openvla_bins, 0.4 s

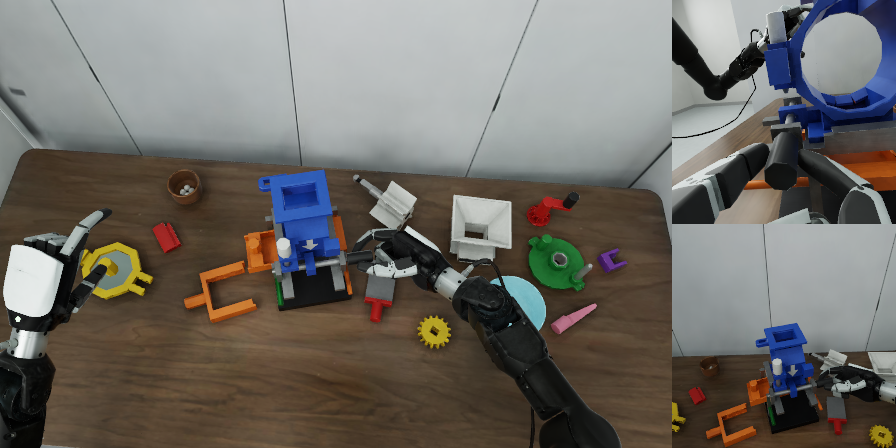R 38 59 942, -96 24 -12, -26 -79 55, 19, tips -2 136 179, -6 173 175, -16 123 108, -30 128 112, -51 130 118. L -348 34 827, 52 -29 80, 30 -82 -49, 93, tips 55 103 169, 52 219 160, 39 129 100, 54 131 101, 76 130 103. Camera 1005, 0 -44 -90

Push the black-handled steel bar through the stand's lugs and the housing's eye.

128 127 129 128 129 130 26 128 128 128 128 128 128 128 128 128 128 128 128 128 128 128 128 128 128 128 128 128 249 128 128 128 128 128 128 128 128 128 128 128 128 128 128 128
